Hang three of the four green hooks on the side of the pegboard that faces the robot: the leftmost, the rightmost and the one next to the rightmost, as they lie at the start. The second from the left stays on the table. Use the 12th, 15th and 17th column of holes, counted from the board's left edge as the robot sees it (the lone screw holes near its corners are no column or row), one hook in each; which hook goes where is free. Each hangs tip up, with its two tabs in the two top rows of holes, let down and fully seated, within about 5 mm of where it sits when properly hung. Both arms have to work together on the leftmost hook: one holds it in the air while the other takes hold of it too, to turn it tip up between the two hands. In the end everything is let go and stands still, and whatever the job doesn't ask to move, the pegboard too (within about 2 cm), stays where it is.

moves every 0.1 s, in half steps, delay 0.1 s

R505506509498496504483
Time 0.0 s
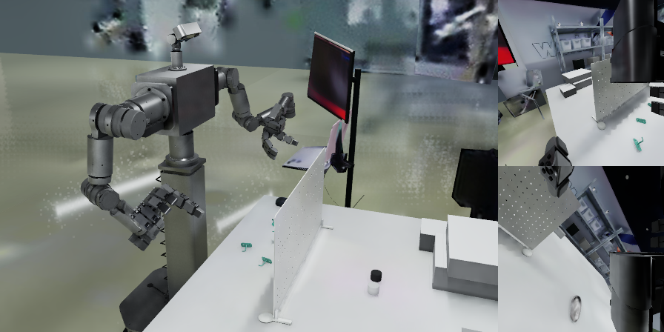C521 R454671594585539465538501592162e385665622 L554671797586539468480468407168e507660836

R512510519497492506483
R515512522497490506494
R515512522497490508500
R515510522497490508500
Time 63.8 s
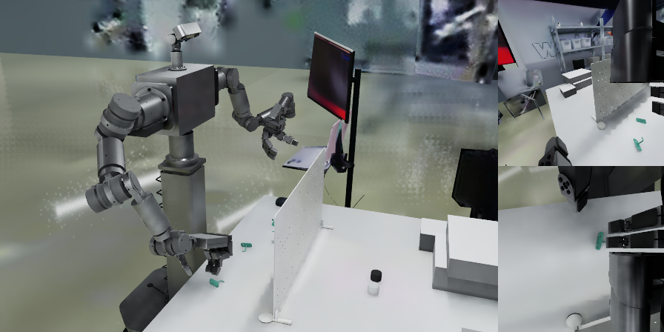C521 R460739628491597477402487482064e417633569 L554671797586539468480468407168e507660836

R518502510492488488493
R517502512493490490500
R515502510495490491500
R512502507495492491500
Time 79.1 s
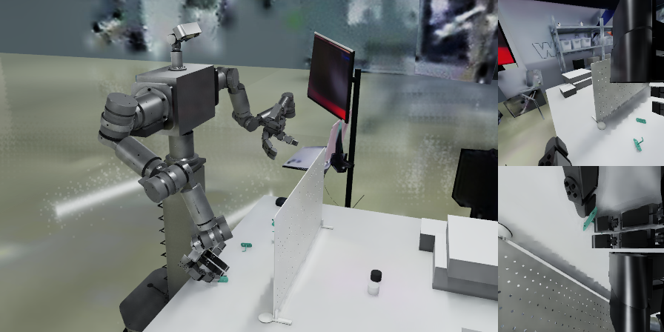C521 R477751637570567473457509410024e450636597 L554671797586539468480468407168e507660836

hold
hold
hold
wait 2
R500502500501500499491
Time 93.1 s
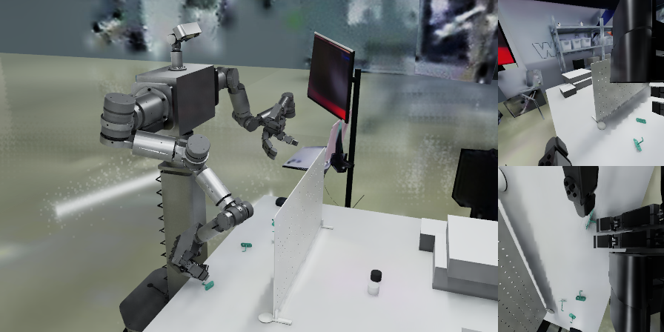C521 R464742626567574505522486403029e458638636 L554671797586539468480468407168e507660836

R504490499510532499500
R506490497507532499500
R504490499508534500500
R504490499510534499500
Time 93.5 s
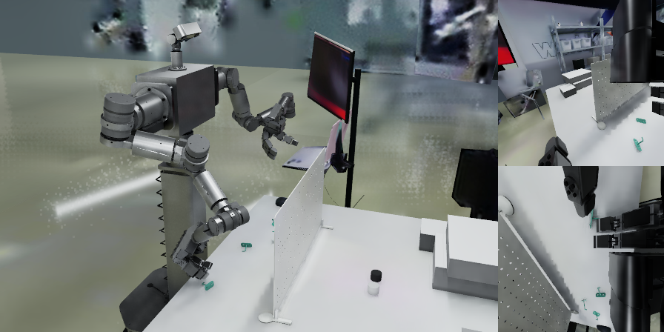C521 R465740626568573495501493400029e458639633 L554671797586539468480468407168e507660836

R507490499510532499500
R507492499510532499500
R508492500510534499500
R508492500510534499500
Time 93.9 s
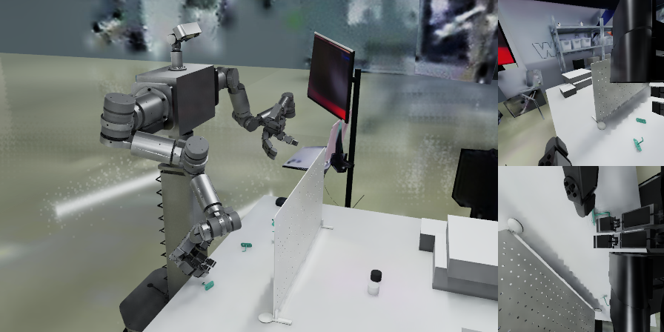C521 R466737626565574483473501404029e458640629 L554671797586539468480468407168e507660836

R508492500510532499500
R508492500510534499500
R510492502510534499500
R510492502510534499500
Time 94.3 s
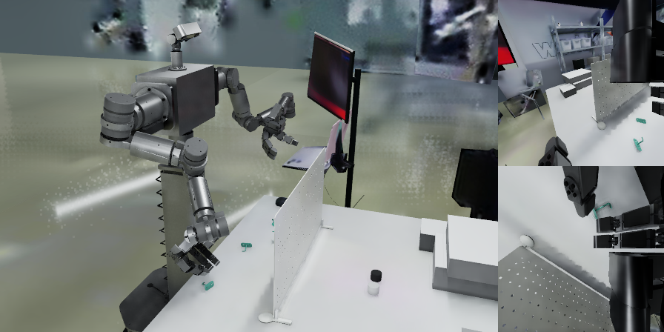C521 R468736626561575473453507412029e458640626 L554671797586539468480468407168e507660836

R507498504504534496505
R504504504497536494505
R503506506495538494500
R501506507493536496500
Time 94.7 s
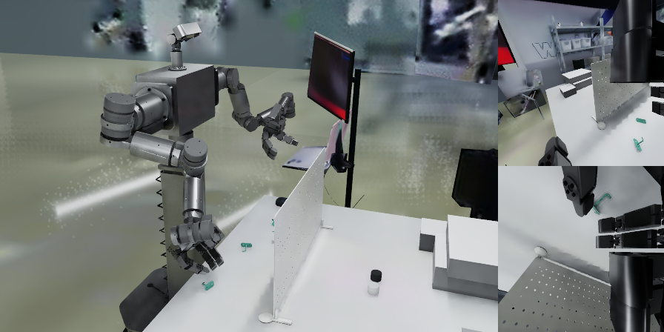C521 R470736626554573459431511428034e458640627 L554671797586539468480468407168e507660836

R501504507493536496500
R501504507496536496500
R501506507496536496505
R501506507495538494505
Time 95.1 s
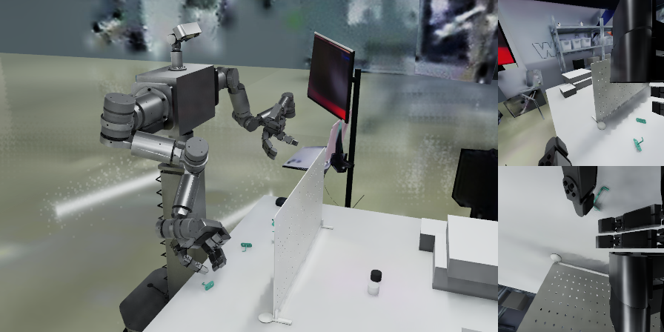C521 R471737627542568440413511452038e459639632 L554671797586539468480468407168e507660836

R501504507495538494500
R501506507496536496500
R501506507496536496500
R501506507496536496500e502496487
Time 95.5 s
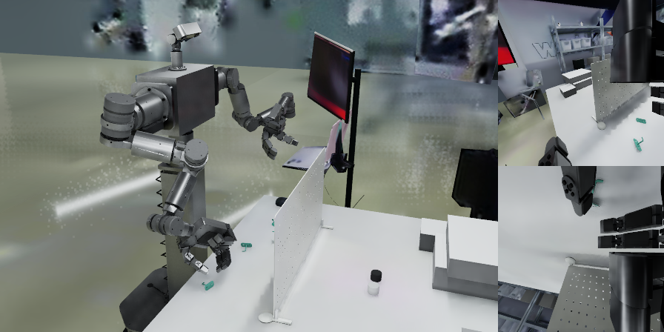C521 R472738628528564429404514474040e459638634 L554671797586539468480468407168e507660836

R500506508496536496500e501500480
R501506504496538496500
R498504504497522497500
R498502507497518497500e495508477
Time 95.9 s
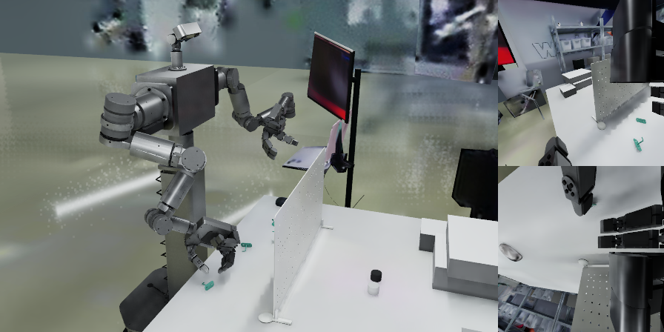C521 R472739630511561422402517500040e458638632 L554671797586539468480468407168e507660836

R500504506497524497500e494510470
R500504503500524497500
R500504503497522497500
R501504504497522497500
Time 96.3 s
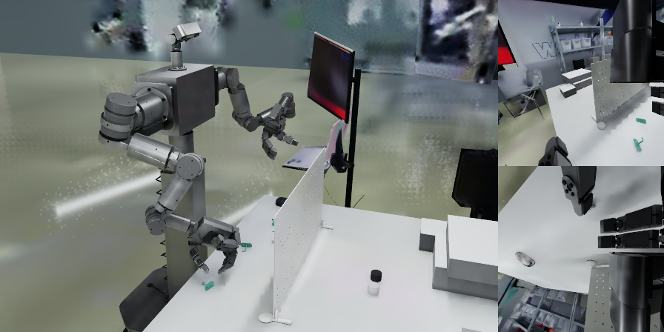C521 R472739630499559419403520516040e457640629 L554671797586539468480468407168e507660836

R501504507497520497500e487516480
R500504506497516497500e488518473
R499504501500518497500
R500504503497520497500
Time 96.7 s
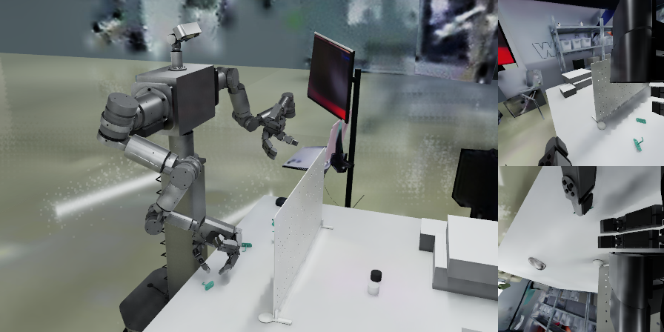C521 R472740631489558419407523529040e454643627 L554671797586539468480468407168e507660836

R501504504497522497500
R500504506499516499500e486516491
R501502504499516499500e483516488
R500504500497520497500
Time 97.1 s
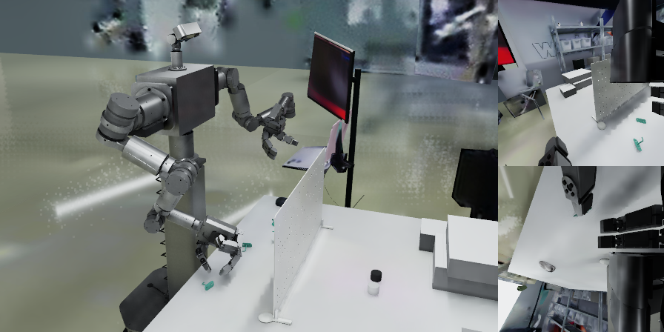C521 R473740632481556420411525539040e452645628 L554671797586539468480468407168e507660836

R500504506497520497500
R498504504499516499500
R500502503501508499500
Re495506494
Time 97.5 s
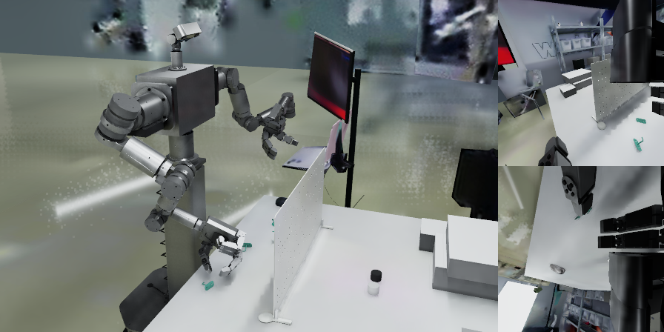C521 R473741632471555422418527550040e449648629 L554671797586539468480468407168e507660836

hold
hold
hold
hold
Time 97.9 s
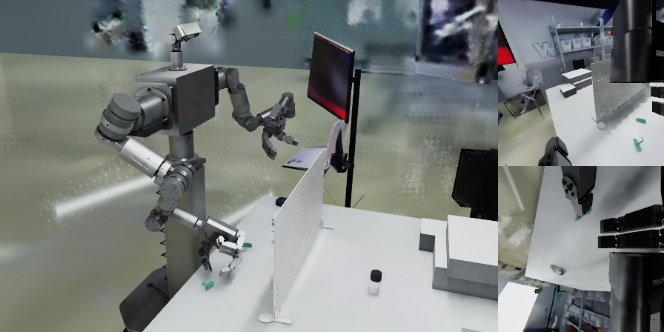C521 R473741632471556422418527550040e449648629 L554671797586539468480468407168e507660836

R499506496
R496510490
R496510490
R496510493
R496510493
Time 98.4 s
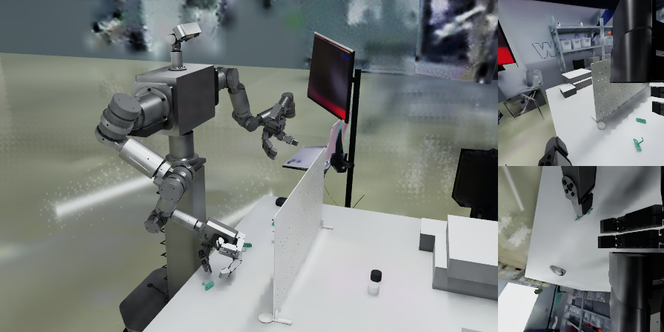C521 R473743631471556423418527551040e448649628 L554671797586539468480468407168e507660836

R497510491
R499510493
R497508494
R497508494
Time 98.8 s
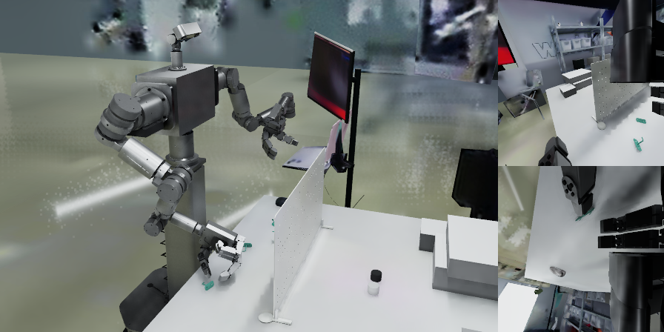C521 R472745629471556423418527551040e447650628 L554671797586539468480468407168e507660836

R499508496
R497506497
R497506497
R500506497
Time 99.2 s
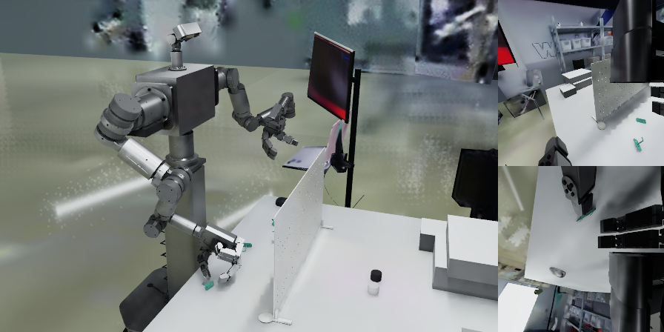C521 R472746629471556423418527551040e446651628 L554671797586539468480468407168e507660836

R500504497
R499504499e490508495
R499504499e490508495
R499506499499500499500
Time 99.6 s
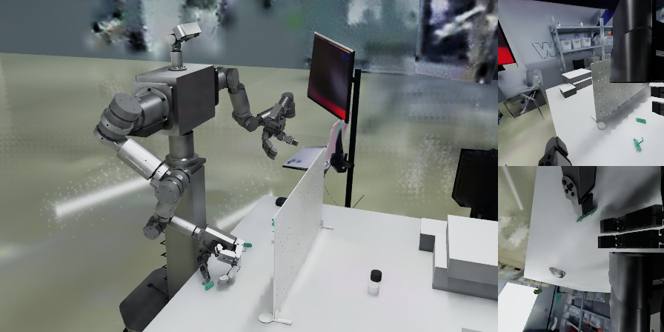C521 R471748628471556422418527550040e445652628 L554671797586539468480468407168e507660836

R500506500
R499504499
R499504499
R499504499
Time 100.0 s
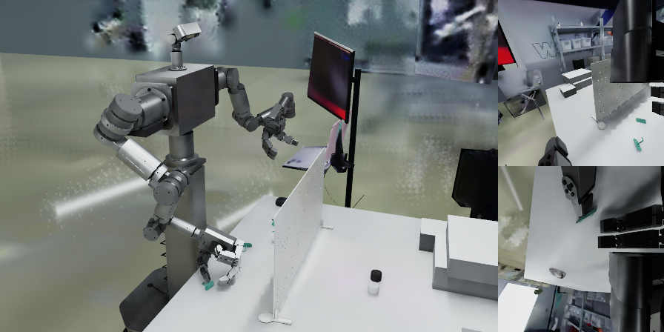C521 R472748628471556422418528550040e444653628 L554671797586539468480468407168e507660836

R500504500
R501504499
R500506497
R499504499
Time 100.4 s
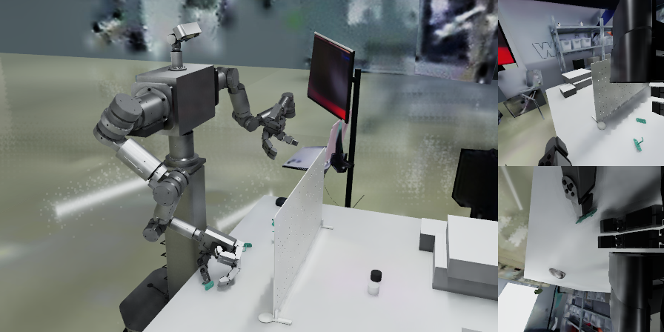C521 R472749628471556422418528550040e444653628 L554671797586539468480468407168e507660836

hold
hold
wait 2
R500502500500502500491
R499504499500502500491
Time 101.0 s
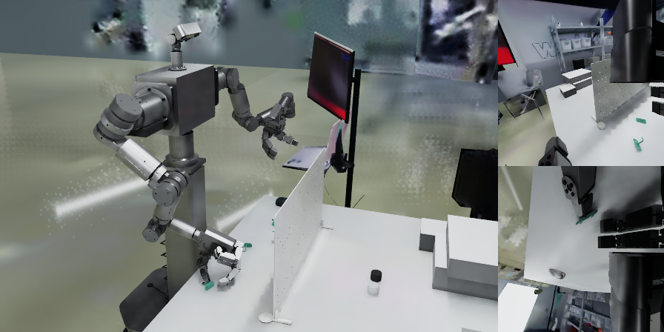C521 R471750627471556422418528551036e443653628 L554671797586539468480468407168e507660836

R499504499
R499504499
hold
R500504500500500500490
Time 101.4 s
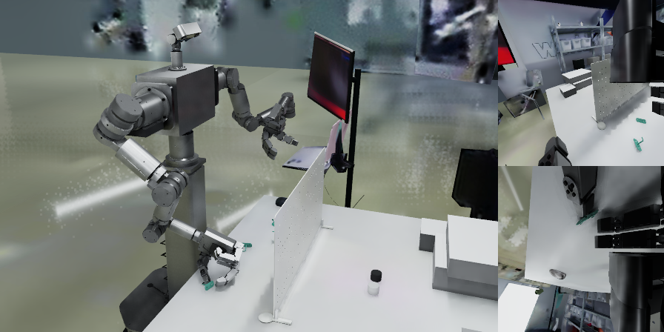C521 R471750627471556422419528551032e443654628 L554671797586539468480468407168e507660836

R500504500500500500490
R500504500
R500504500500500500490
R500504500500500500490
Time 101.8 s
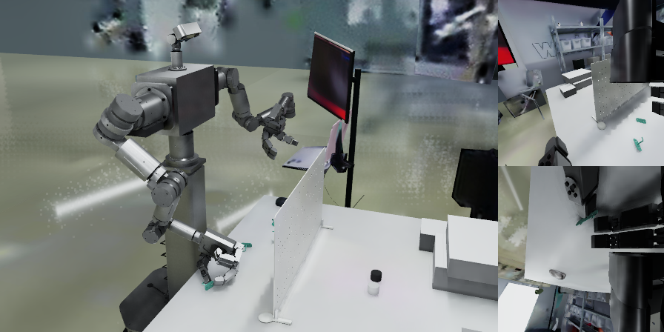C521 R471751627471556422419528551017e442654629 L554671797586539468480468407168e507660836

hold
hold
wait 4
R500492500
R499484501
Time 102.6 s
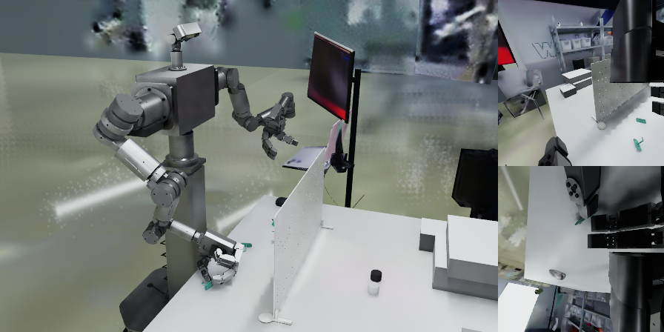C521 R470751627471555422418528550014e443654628 L554671797586539468480468407168e507660836

R499482501
R501482499
R501490499
hold
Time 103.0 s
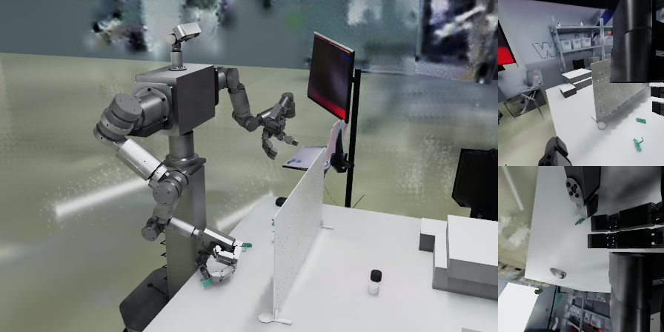C521 R470748627471556422418528550014e444653627 L554671797586539468480468407168e507660836

hold
hold
R500496500512506492500
R499494499523514484500
R499494493526516484500
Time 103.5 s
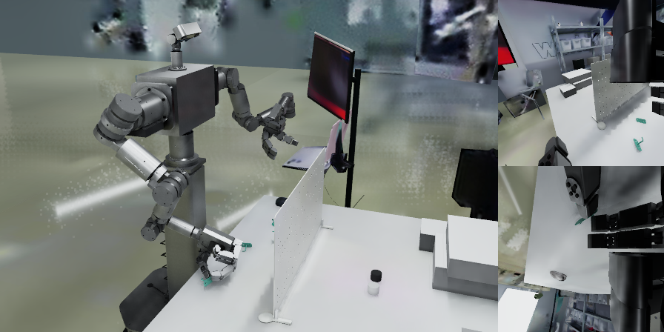C521 R471747627471564429423529557014e444653625 L554671797586539468480468407168e507660836

R499494493526514484500
R497494491525514482500
R496496490525516482500
R496498487526516484500
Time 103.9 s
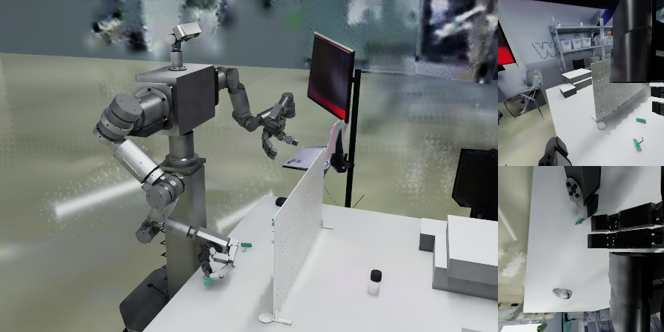C521 R471746626474579444432526568014e442654619 L554671797586539468480468407168e507660836

R496498487526516484500
R498498486525516482500
R496500487525514482500
R496502484525514485500
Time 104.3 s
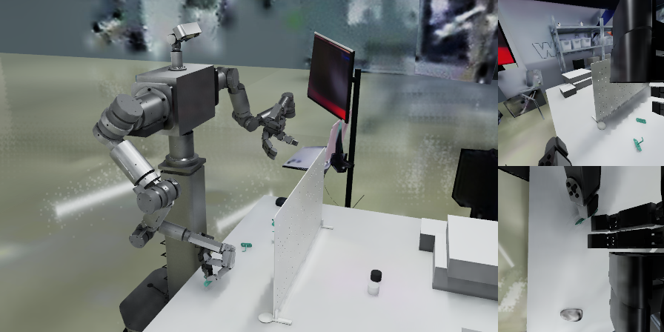C521 R471745624481592467445518581014e436657612 L554671797586539468480468407168e507660836

R496502484526516484500
R496500484525516482500e461514473
R495502486525516482500
R496504484526516484500
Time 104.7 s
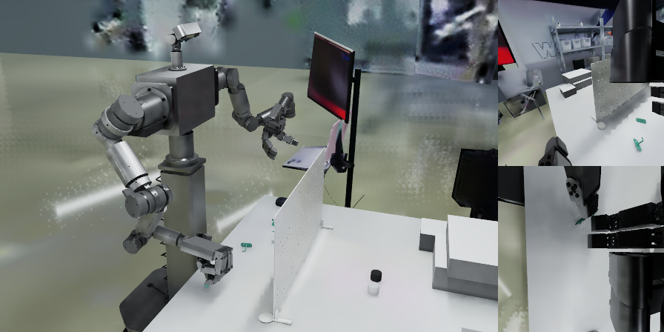C521 R470746622489598485455508589014e431659608 L554671797586539468480468407168e507660836

R496504484525514485500
R496502490513508491500
R496502493512508492500
R499502493519512488500
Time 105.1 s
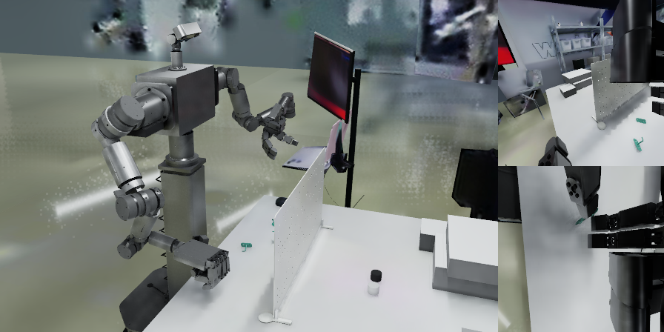C521 R470746620500600503464497593014e425661606 L554671797586539468480468407168e507660836

R497504491514510489500
R497504491513508491500
R499504493517510489500
R497504494516510491500
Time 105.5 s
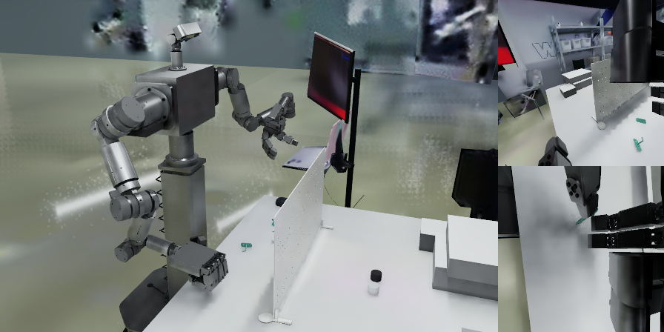C521 R470746619508599514469489595014e421662606 L554671797586539468480468407168e507660836

R496502496509506495500
R499502496509504495500
R499504496512506492500
R499504496513508491500
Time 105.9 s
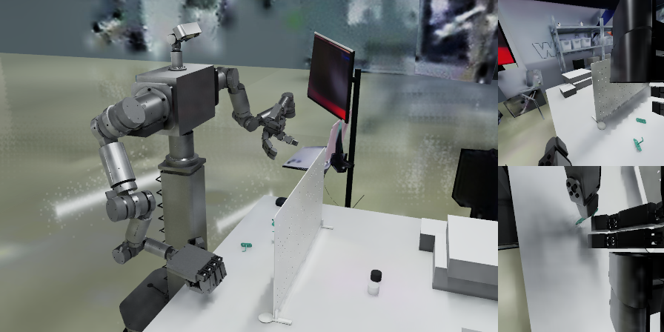C521 R470747617516596523474482595014e418663606 L554671797586539468480468407168e507660836

R497504497513508491500
R499502499506504495500
R499502499507504496500
R500504497513508493500
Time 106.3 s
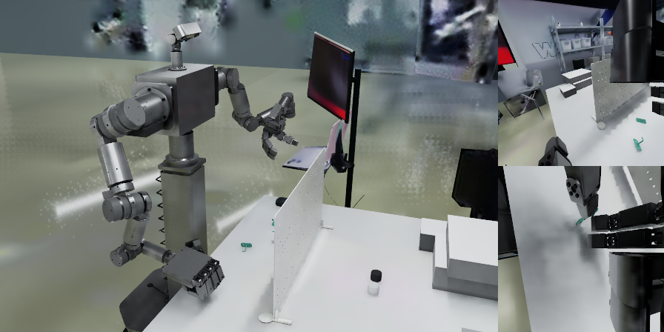C521 R470747617522593530477475594014e415665608 L554671797586539468480468407168e507660836

R497506497513508491500
R499504499512506492500
R499504499512508492500
R499504499514510489500
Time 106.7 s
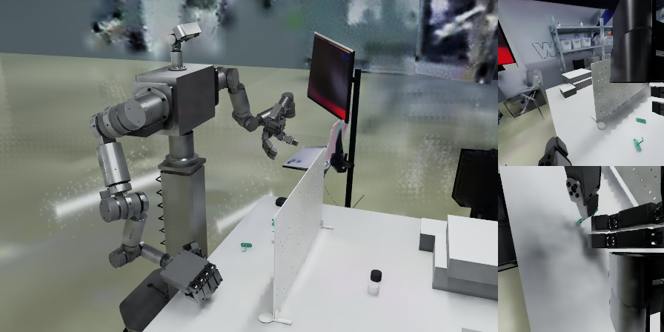C521 R470748616530588537481468593014e411666611 L554671797586539468480468407168e507660836

R497504503516508491500
R499504501510506493500
hold
hold
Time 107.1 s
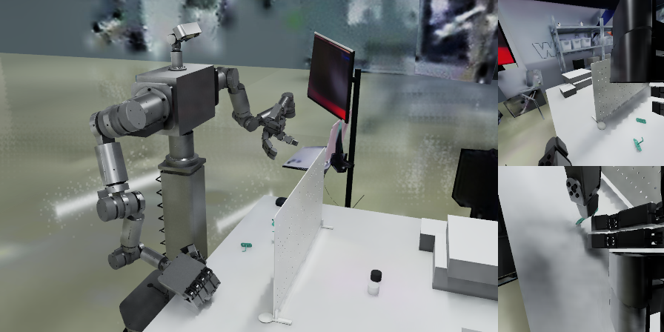C521 R470749616537583542483462591014e409667614 L554671797586539468480468407168e507660836

hold
hold
R500502500
R500504500
R500504500
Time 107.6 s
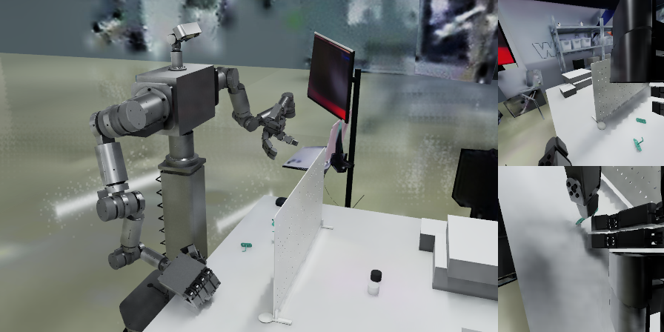C521 R470749616537583542484461591014e408667615 L554671797586539468480468407168e507660836

R500504500
R500500500
R500500500
R501500499
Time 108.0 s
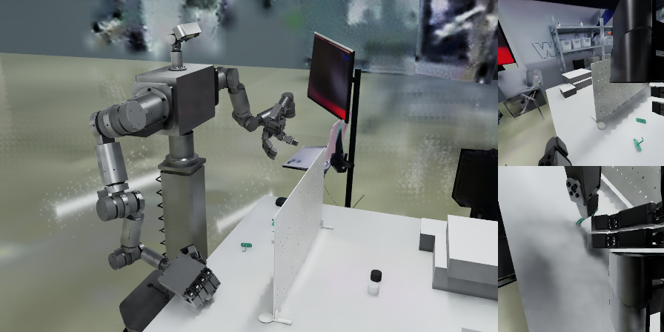C521 R470749616537583542483461591014e408667616 L554671797586539468480468407168e507660836

hold
hold
hold
hold
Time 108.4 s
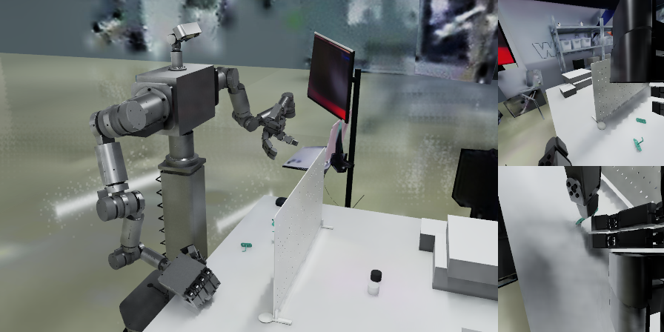C521 R470749616537583542483461591014e408667615 L554671797586539468480468407168e507660836

R502498487500500500525
R504496477500500500525
R505494470500500500512
R505494470
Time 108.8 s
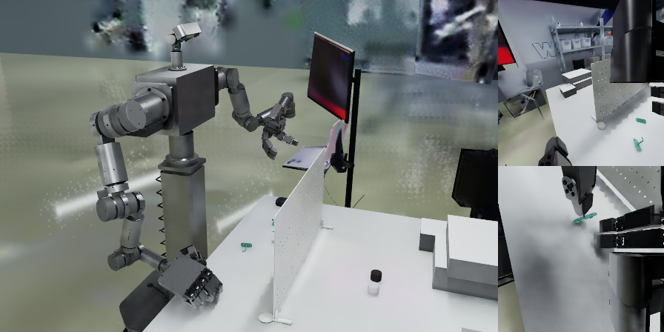C521 R470749613537582543482460590039e409666613 L554671797586539468480468407168e507660836

R505494470
R503496480
R502496482
R501494477
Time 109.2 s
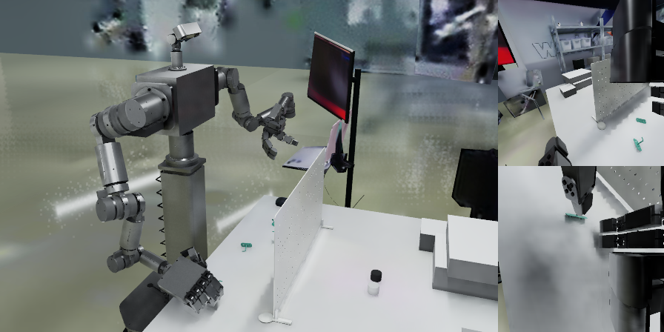C521 R471748609536583543483461590040e410665608 L554671797586539468480468407168e507660836

R502494470
R502494470
R501494480
R502478493494490503500
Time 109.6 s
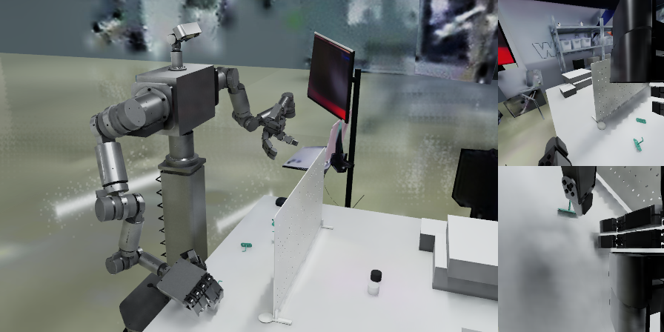C521 R471747603536583543483461590040e412663602 L554671797586539468480468407168e507660836

R503460500490480504500
R506462497487474504500
R506476503487468507500
R505480506487466507500
